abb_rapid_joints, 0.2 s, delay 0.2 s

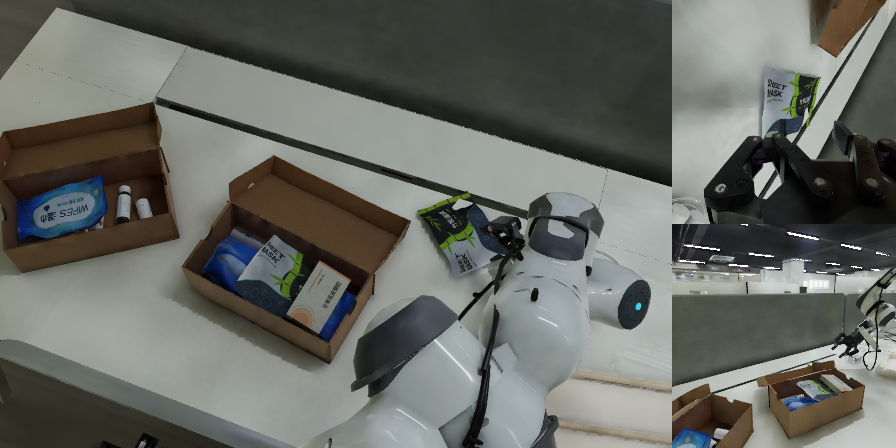R joints -46 52 23 -94 50 138 -35, 682 -196 87, 46 58 -67, 40 54 74, 53. Camera -11 -160 1253, 47 17 -86, 34 -94 0
MoveAbsJ [-46.2,51.8,22.8,-94.1,49.8,138.4,-35.2], vmax, fine, tool0;
g_MoveTo 52.9;

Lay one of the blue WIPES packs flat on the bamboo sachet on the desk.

MoveAbsJ [-43.8,43.8,23.1,-101.0,46.4,134.7,-34.5], vmax, fine, tool0;
g_MoveTo 53.4;
